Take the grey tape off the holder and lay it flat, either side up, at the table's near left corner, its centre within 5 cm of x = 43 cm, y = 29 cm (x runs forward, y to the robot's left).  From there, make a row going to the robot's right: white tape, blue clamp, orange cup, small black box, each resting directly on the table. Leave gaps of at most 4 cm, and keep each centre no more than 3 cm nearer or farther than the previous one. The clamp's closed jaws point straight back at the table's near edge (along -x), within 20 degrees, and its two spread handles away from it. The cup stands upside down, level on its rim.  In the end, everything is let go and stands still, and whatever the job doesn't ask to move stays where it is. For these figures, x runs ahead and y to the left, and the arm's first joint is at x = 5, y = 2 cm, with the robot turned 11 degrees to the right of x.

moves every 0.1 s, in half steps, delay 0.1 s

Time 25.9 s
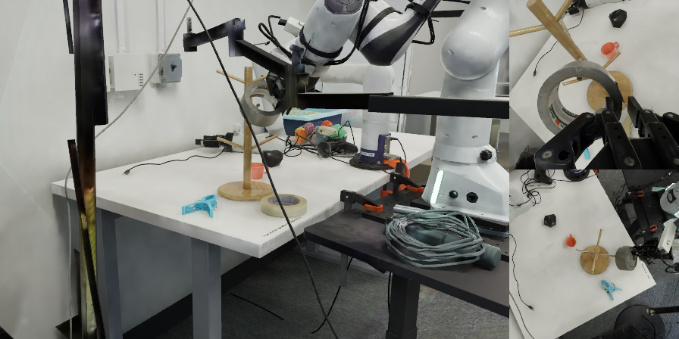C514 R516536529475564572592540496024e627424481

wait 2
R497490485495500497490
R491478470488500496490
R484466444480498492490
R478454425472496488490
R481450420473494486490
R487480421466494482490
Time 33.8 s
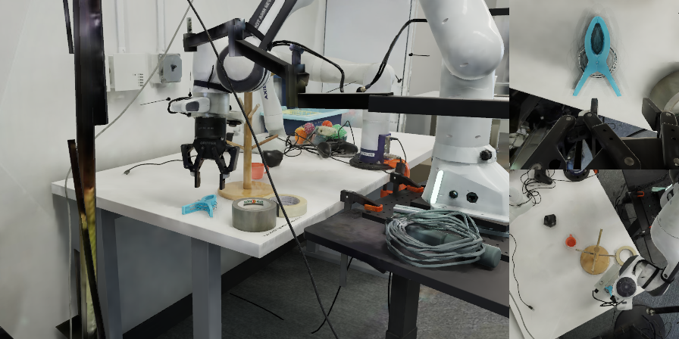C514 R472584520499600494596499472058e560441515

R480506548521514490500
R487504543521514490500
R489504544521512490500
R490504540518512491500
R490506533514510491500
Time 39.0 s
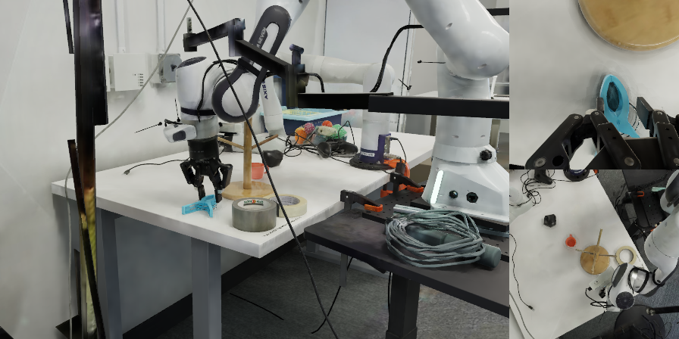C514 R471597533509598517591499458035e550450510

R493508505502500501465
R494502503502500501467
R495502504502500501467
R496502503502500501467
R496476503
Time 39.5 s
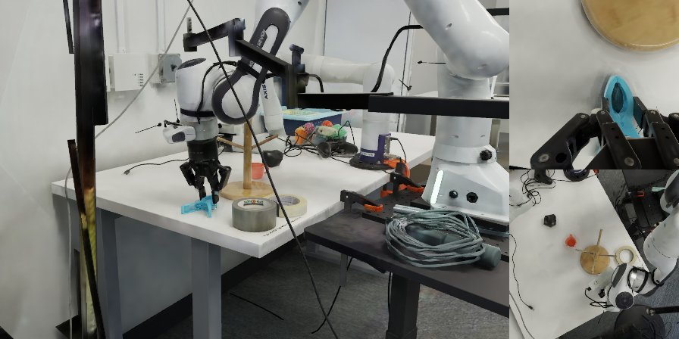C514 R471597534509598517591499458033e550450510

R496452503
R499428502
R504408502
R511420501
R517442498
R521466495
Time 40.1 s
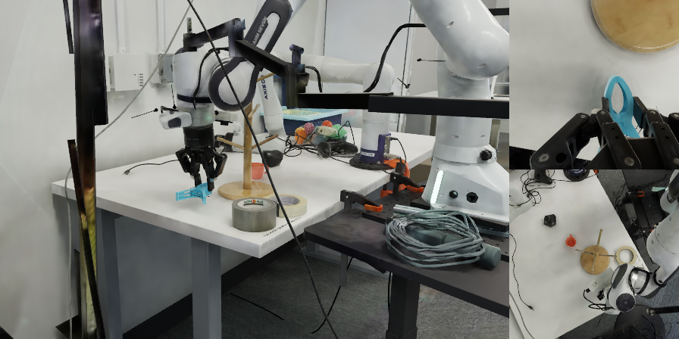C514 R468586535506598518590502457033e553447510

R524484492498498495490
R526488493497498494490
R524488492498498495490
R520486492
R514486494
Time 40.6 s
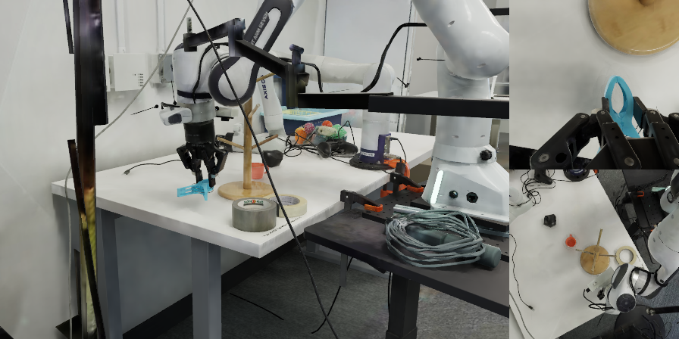C514 R470586534508598518590500457033e554446510

R509490496
R505494498
hold
hold
R497504501
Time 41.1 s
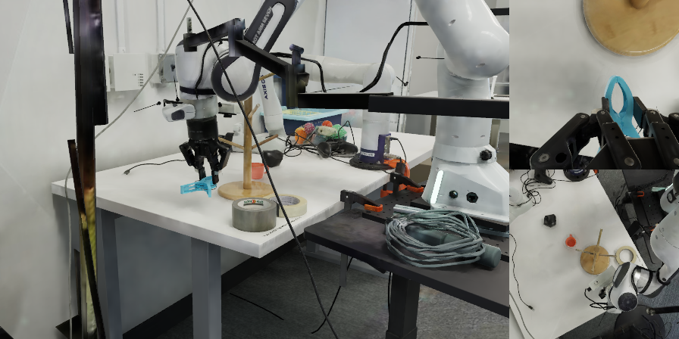C514 R471584534509598518591500458033e556444510

R496504500
R496504500
R496504500
R496504500
R496504500
R496504500
R496504500
R496504500
R496504500
R496504500
R496504500
R494502499
R494502499
R493500501
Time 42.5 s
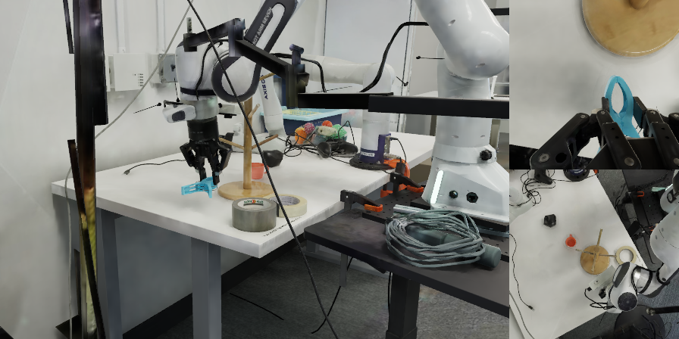C514 R471584534509598518591499458033e555444510

R496500500
hold
hold
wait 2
R497500496495506502490
R495500493492512503490
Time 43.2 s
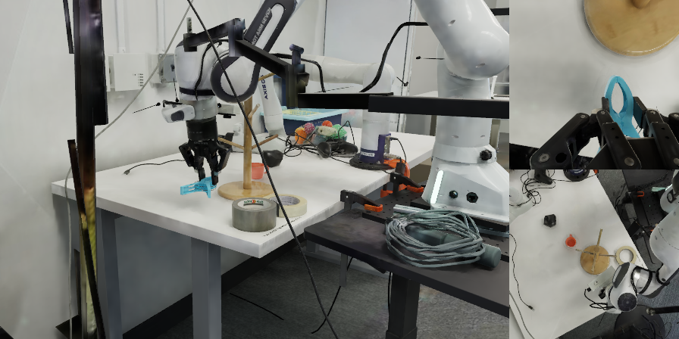C514 R471584534509598517590499456033e555444511

R491500486487526504490
R490498481481536506490
R494498472478546507490
R500496466477552509490
R516492452480554508490
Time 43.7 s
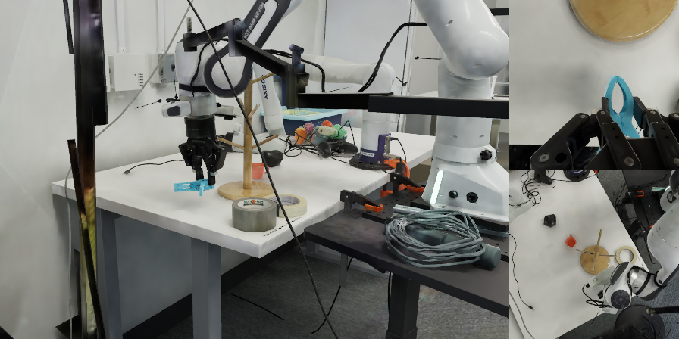C514 R469584530507600504580497440033e556444512

R534488439484554510490
R558486428491550509490
R577478421495548506490
R587472424497542505490
R593466425499540506490
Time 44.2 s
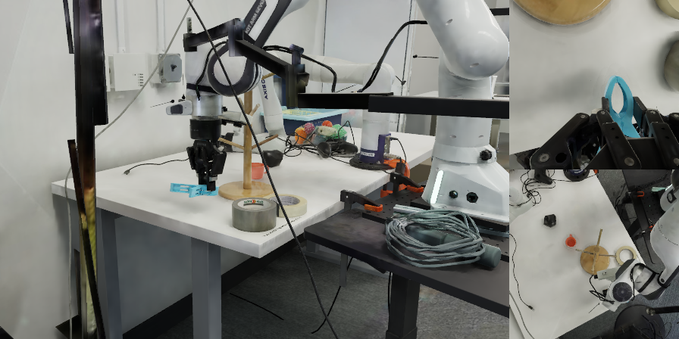C514 R474585517501600494558495419033e560440510

R596464424502538505490
R601464424503538506490
R585468441503530506490
R585470441502530505490
R588470440502532505490
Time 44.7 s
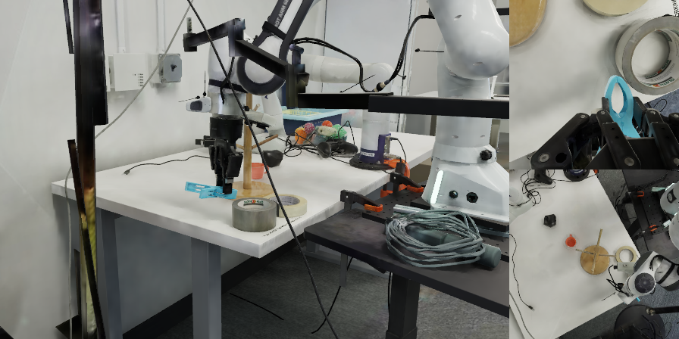C514 R485582505496600495542497409033e568434505

R591470434502536505490
R581472445502530505490
R587472446502532505490
R593472451502538505490
R588474460503536504490
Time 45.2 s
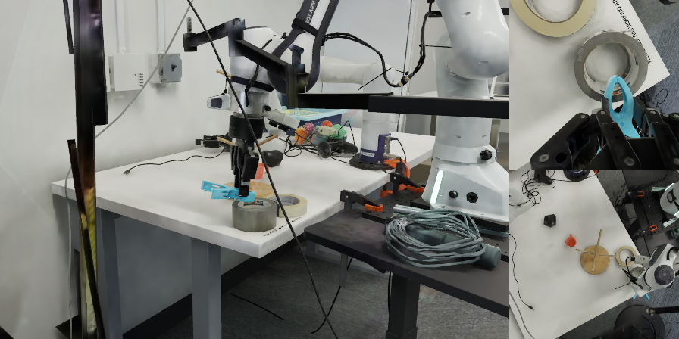C514 R496580494492600496524497403033e576429501

R598476481502540501490
R603478502501546498490
R600484538501548494490
R594490562500548491490
R579492566500542491490
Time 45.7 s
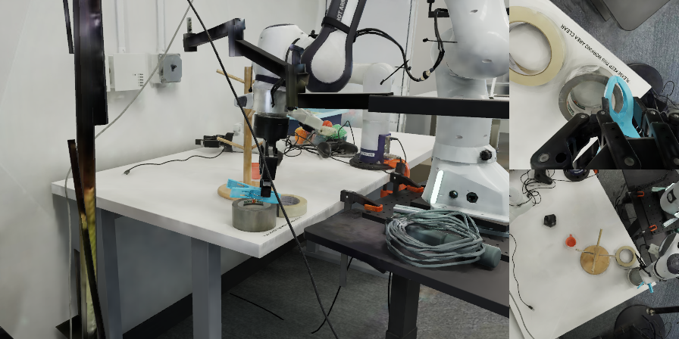C514 R509579497494600497498497400033e583426501

R573494572498540490490
R571496575498540487490
R571498580496540487490
R572498583497540485490
R572498583495540484490
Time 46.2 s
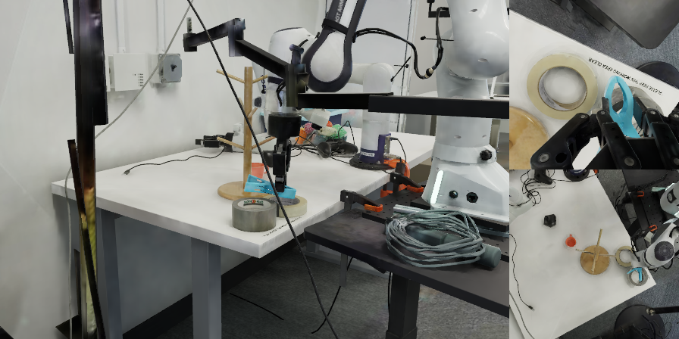C514 R517581510499600497477497403033e586425504

R572498578495540484490
R570498577494540486490
R571500575494540486490
R570500573494540486490
R569502572493540483490
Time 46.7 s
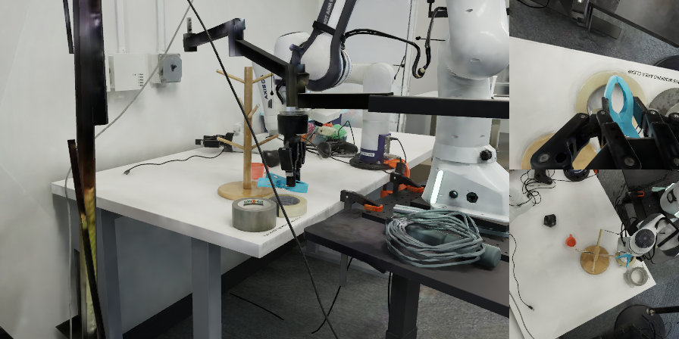C514 R527583529506600493453497412033e586425509

R568504574493540483490
R563506573493540483490
R553518566495538484490
R542528553494534486490
R532528535495526488490
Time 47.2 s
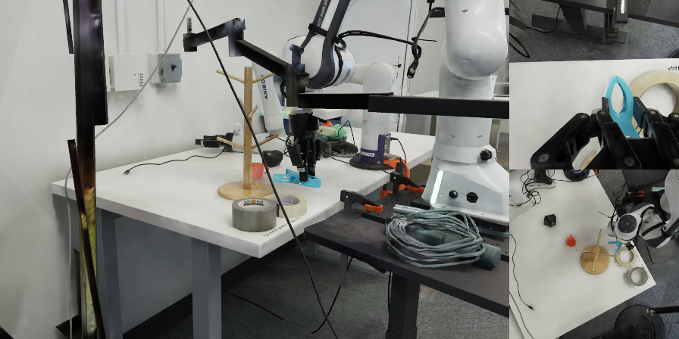C514 R536584542510599489437498422033e586425513

R521536516497516489490
R513536505497510492490
R508536497498506495490
R505532498
R505526496
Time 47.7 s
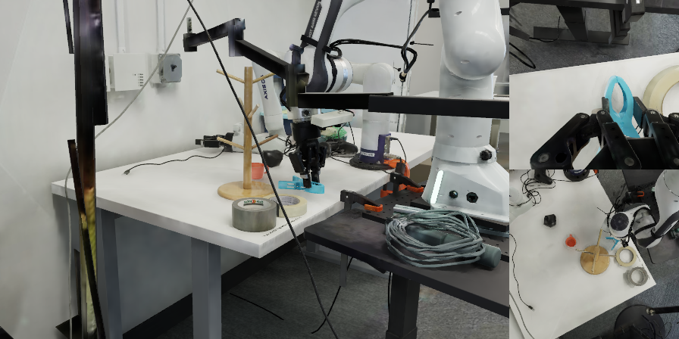C514 R538591545513598487431500427033e579428516

R505522496
R504520497
R504520497
R505518498
R505516498
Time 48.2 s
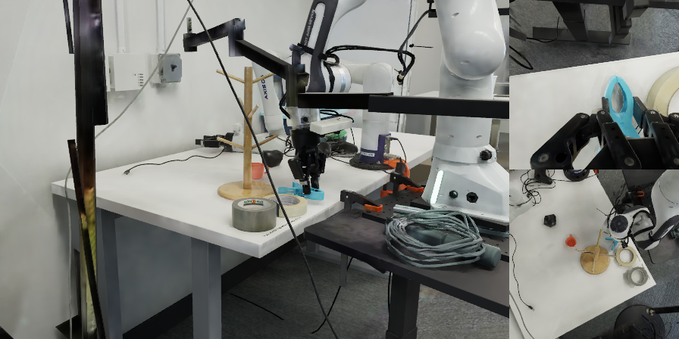C514 R538594544513598488431500427033e576430517

R505510498
R505506498
R505502498
R505500498
R504500497
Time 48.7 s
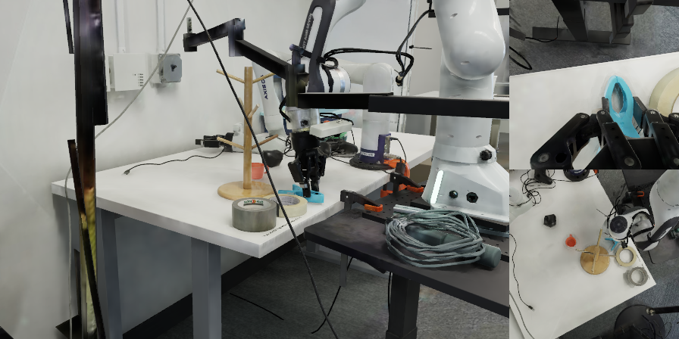C514 R538595544514598487431500427033e574431517

R504500497
R504500497
R504500497
R504500497
R504500497
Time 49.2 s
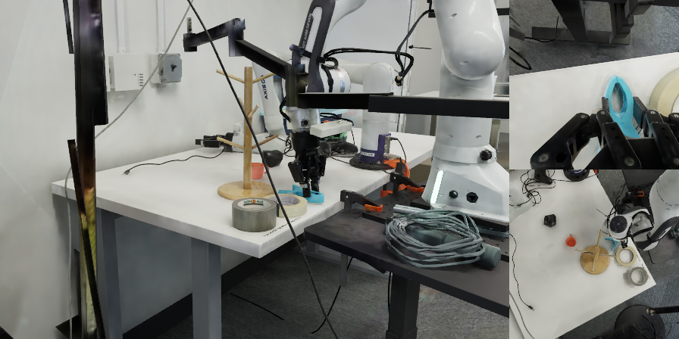C514 R538596544514598487431500427033e574431518

R504500497
R504500497
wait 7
R500502500
R500506500
R499506502500500500514
R499504502500500500513
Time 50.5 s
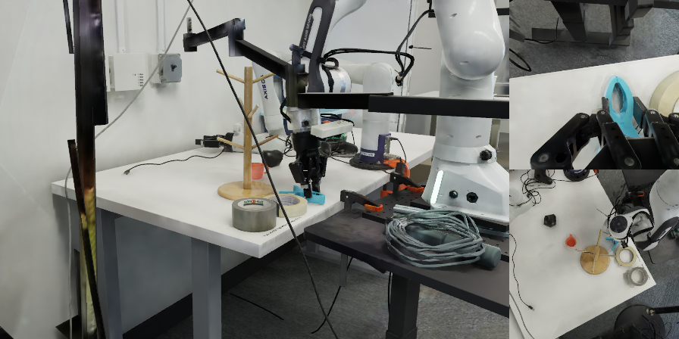C514 R538596544514598487431500427033e574431518

R500504504500500500513
R498504504500500500507
R497488505
R495472504
R491432509
